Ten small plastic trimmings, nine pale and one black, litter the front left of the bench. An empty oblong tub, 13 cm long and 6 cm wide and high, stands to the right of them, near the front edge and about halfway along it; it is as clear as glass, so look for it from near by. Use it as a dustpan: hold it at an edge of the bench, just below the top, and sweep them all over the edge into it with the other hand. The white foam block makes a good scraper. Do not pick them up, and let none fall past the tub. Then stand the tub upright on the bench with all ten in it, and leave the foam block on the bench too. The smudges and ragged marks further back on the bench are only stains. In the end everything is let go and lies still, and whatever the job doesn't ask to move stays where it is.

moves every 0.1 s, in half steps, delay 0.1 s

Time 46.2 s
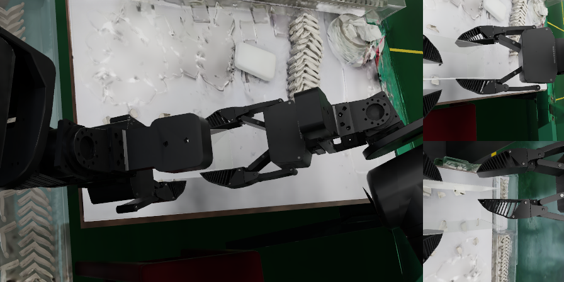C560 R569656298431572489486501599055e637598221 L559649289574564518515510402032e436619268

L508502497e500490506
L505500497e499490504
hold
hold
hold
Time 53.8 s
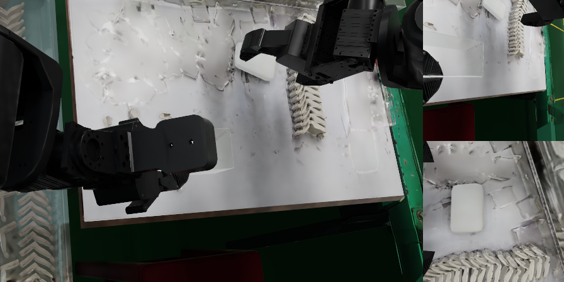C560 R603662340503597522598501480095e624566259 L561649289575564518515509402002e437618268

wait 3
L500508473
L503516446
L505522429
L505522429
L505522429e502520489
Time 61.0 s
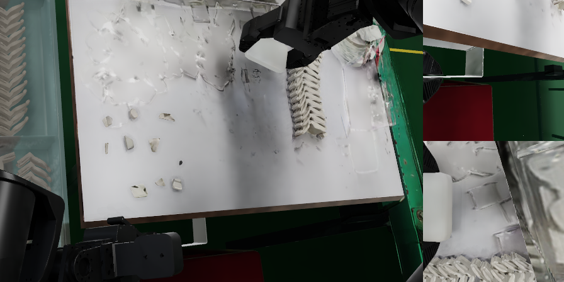C560 R605667349501600508599500483073e605566279 L568687267575564517515509402002e440635257

R499490501
R500496500
R499496501
R499496501
hold
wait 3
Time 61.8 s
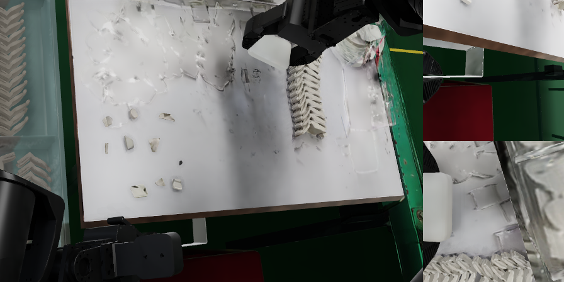C560 R604665349501600509599501483073e606565278 L568687267575564517515509402002e440635257

hold
R487506496e501500499
R453520487497492500490e504504498
R406534472496482502490e506512500
R368538459496474502490e506514500
R347530446497470503490e506516500
R345516442499470504490e507516498
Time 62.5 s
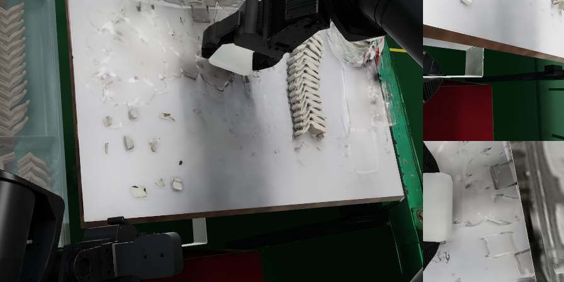C560 R585671343501600507600499496073e607567278 L568687267575564517515509402002e440635257

R362502441502474504490e507516498
R392494449503478503490e507512498
R433494464502486504490e504508498
R471498485e503504500
R496500496
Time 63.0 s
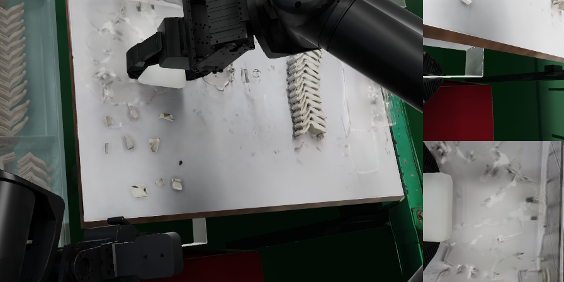C560 R559671332498600509599501514073e608569278 L568687267575564518515509402002e440635257

hold
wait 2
R499514499
R498526496
R500524494
R502522489
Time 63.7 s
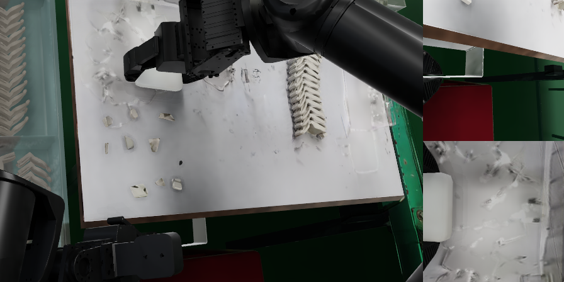C560 R559674332497600509599501514073e608571278 L568687267575564518515509402002e440635257

R503522484
R503520481
R503510479
R507504474
R510502471
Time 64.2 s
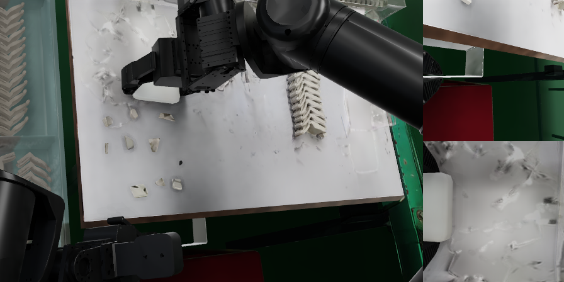C560 R559677328497600509599502514073e610572276 L568687267575564518515509402002e440635257

R508502473
R507502471
R508502470
R508502470
R507502471
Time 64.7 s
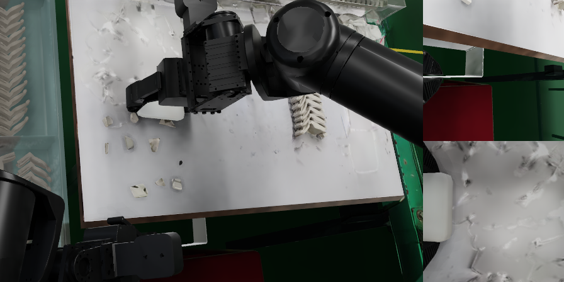C560 R562677321497600509599501514073e616573272 L568687267575564518515509402002e440635257

R507502471
R508502470
R508502470
R507502471
R507502471
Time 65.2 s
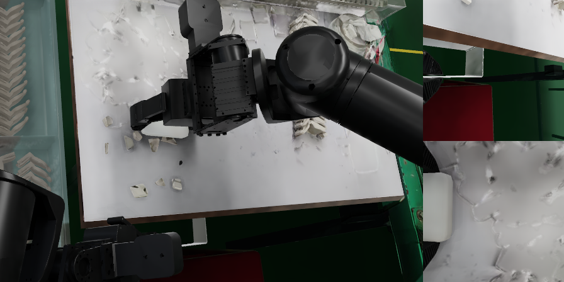C560 R563677314497600509599501514073e621574266 L568687267575564518515509402002e440635257

R507502471
R508502470
R507502471
R507502471
R507502471
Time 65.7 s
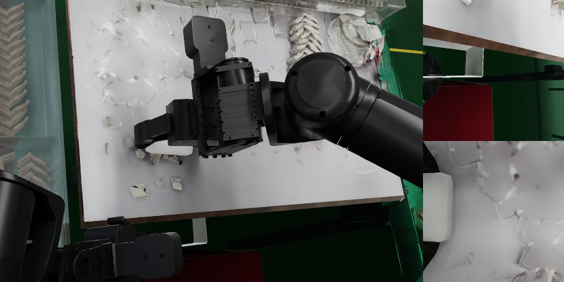C560 R565677307497600509599501514073e625576261 L568687267575564518515509402002e440635257

R508502470
R507502471
R507502471
R507502471
R507502468
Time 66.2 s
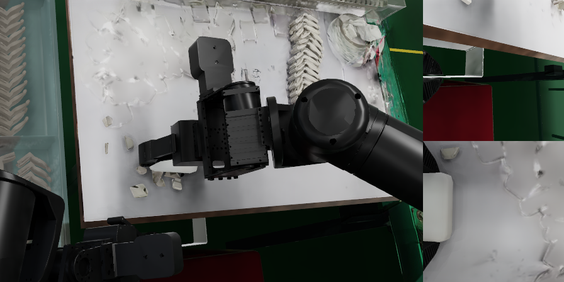C560 R567677301497600509599501514073e629579255 L568687267575564518515509402002e440635257

R507502471
R507502471
R507502468
R507502468
R504502474
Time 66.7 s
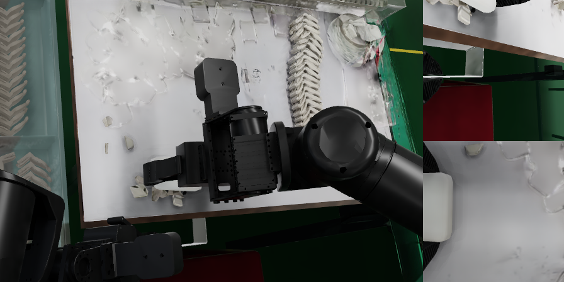C560 R569677294497600509599501514073e632582248 L568687267575564518515509402002e440635257

R504502474
R507502471
R504502477
R505502480
R506502478
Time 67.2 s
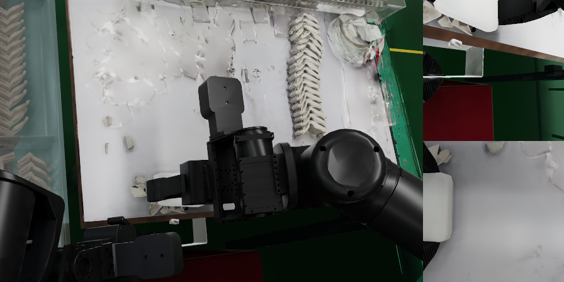C560 R571677288497600509599501514073e635585242 L568687267575564518515509402002e440635257

R504502477
R502502486
R501500487
R502496486
R503496484
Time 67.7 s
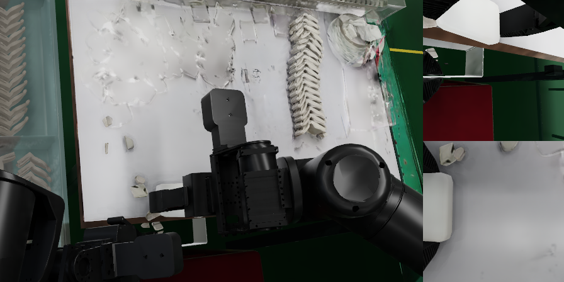C560 R572677284498600509599501514073e636587237 L568687267575564518515509402002e440635257

R502496489
R500484497
R499474504
R498470509
R499472507
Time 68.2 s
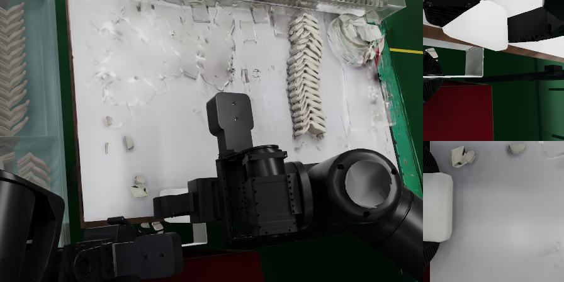C560 R572674282498600508599501514072e636589234 L568687267575564518515509402002e440635257

R497484506
R499496504
hold
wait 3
R500500508500500497490e499494510
R504500525498502496490e493482532
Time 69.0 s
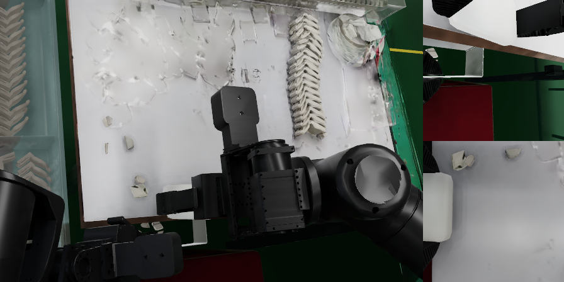C560 R572671283498600508599501514072e636588236 L568687267575564518515509402002e440635257

R507502549497502495490e486468557
R501502574497502492490e475460582
R485500591498502493490e457456601
R463500604501502496490e442458609
R441500608e429466611
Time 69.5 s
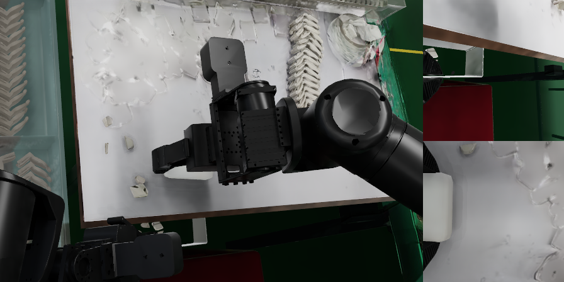C560 R570671300503600507599497513072e629580254 L568687267575564518515509402002e440635257

R415500601501500501490e418478606
R400500588503498505490e414488592
R400502569502498507490e420496574
R415504550500500506490e435502554
R445504528500500506490e459502531
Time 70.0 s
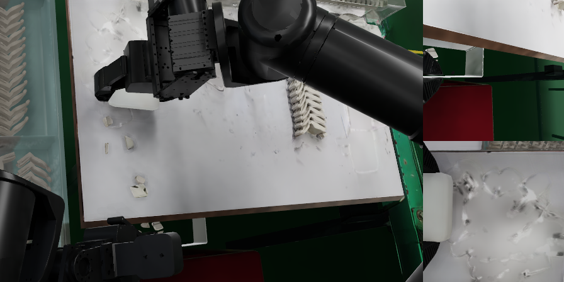C560 R547671323499600509599499514072e610575277 L568687267575564518515509402002e440635257

R478502510e485502511
hold
hold
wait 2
R501514499 L489500498
R501524496 L479500497
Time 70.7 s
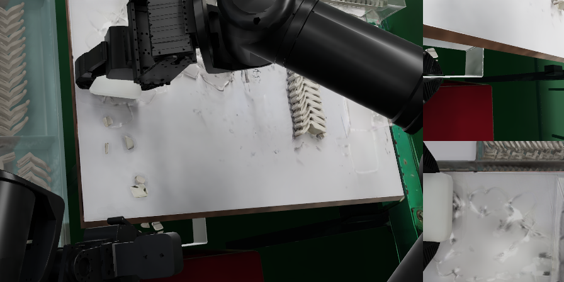C560 R542671325497600509599501514072e606575280 L568687267575564518515509402002e440635257

R501526496 L479498497
R502522489 L480498495
R503522481 L477498493
R505518480 L480500493
R506510476 L484500494
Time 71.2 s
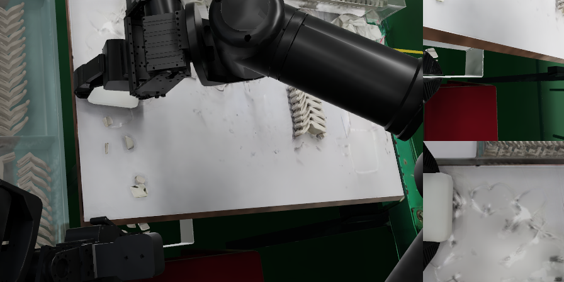C560 R543677323497600509599501514072e606577280 L562687267575564518516509402002e434635256

R507504474 L486500495
R508502470 L484500497
R508502470 L486498495
R508502470 L486498495
R510502468 L484500494
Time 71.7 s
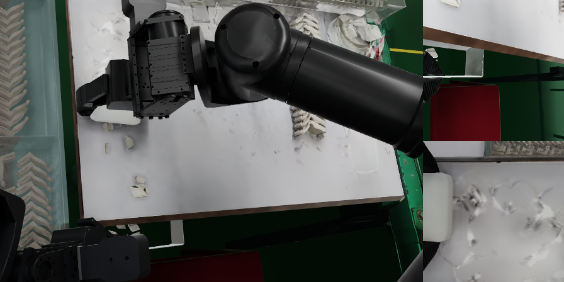C560 R544677317497600509599502514072e611578277 L558687266575564518516509402002e430634256

R510502468 L483500495
R508502470 L484500494
R508502470 L486498495
R508502470 L486500495
R510502468 L484500497e484504488
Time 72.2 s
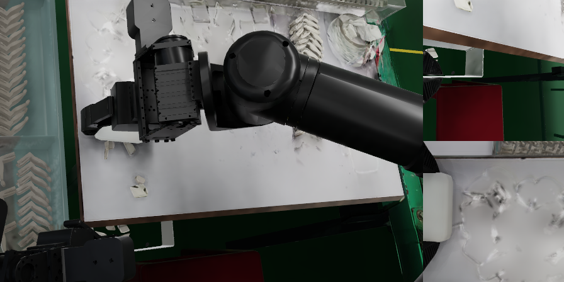C560 R546677310497600509599502514072e615579273 L554687266575564518516509402002e426633255

R508502470 L484500494e484504488
R508502470 L493500493
R508502470 L498498496
R510502468 L501498496
R508502470
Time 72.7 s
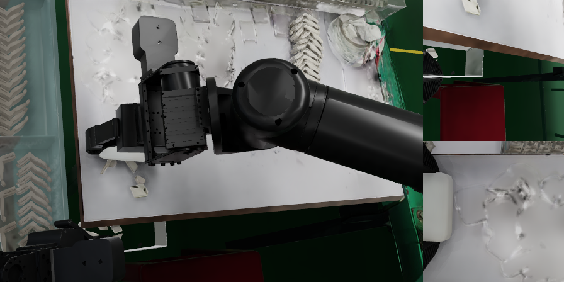C560 R548677303497600509599502514072e619580269 L551687265575564518516509402002e423633253

R508502470
R508502467
R508502467
R507502468
R508502470
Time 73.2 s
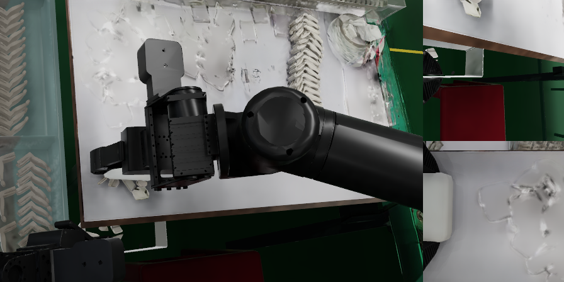C560 R550677296497600509599502514072e623581264 L551687265575564518515509402002e423633253

R510502468
R508502467
R507502471
R507502471
R507502471
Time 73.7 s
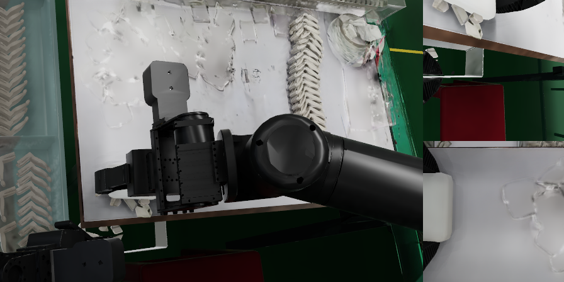C560 R553677289497600509599501514072e626582259 L551687265575564518515509402002e423634253

R506502476
R504502477
R506502476
R506502476
R503502484
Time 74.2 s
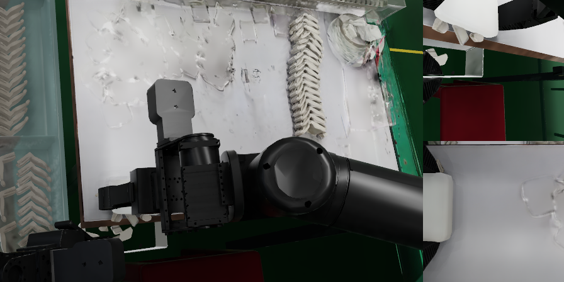C560 R554677284497600509599501514072e629584255 L551687265575564518515509402002e423634253

R502500486
R503498484
R505496483
R504498487
R501494493
